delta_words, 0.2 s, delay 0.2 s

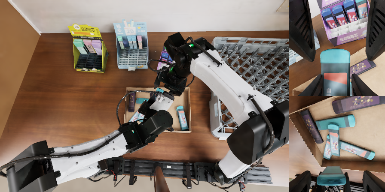R 34 578 259, -40 92 -7, 86 35 -37, 60. L 8 594 231, 20 42 88, 85 37 -37, 30. Camera 750, -7 93 37, 100 7 0

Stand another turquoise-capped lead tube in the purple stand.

R left 6 down 3 near 3 tipaway 1 tipleft 1 open 1 L right 0 close 11
